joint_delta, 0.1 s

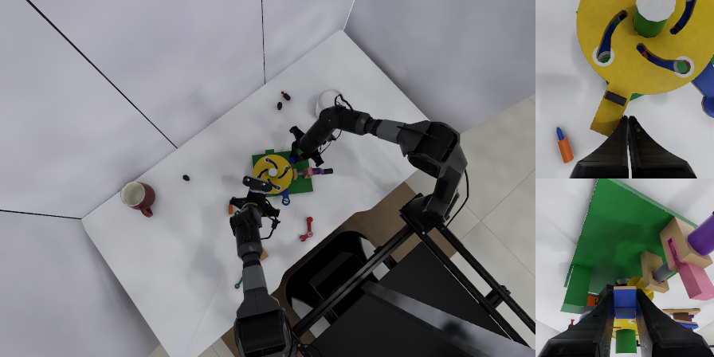R joints 18 119 -79 37 50 87, 381 -92 90, 3 50 -87, -100 7 1, 18. L joints -27 107 -65 -18 33 42, 348 89 92, 21 -31 -93, -82 -57 1, 0. Camera 240 140 1022, 15 -12 -98, -63 -78 0

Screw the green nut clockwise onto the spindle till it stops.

R500500500500500500486 L527537426525534458500
